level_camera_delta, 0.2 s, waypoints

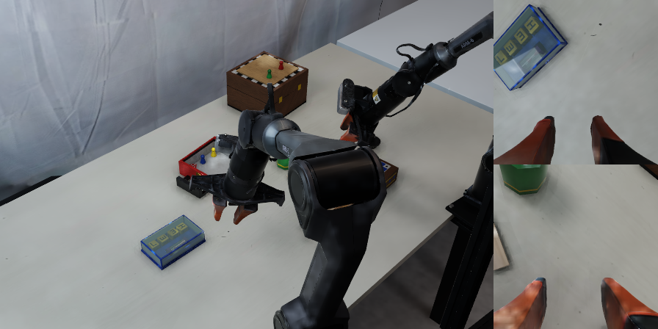R 229 790 1095, -47 83 30, 17 -25 95, 36. L -36 727 754, -26 95 15, 96 26 4, 25. Camera 870, 0 63 78, 100 0 0

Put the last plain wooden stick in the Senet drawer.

R480505481495488489499 L475490479504484498499
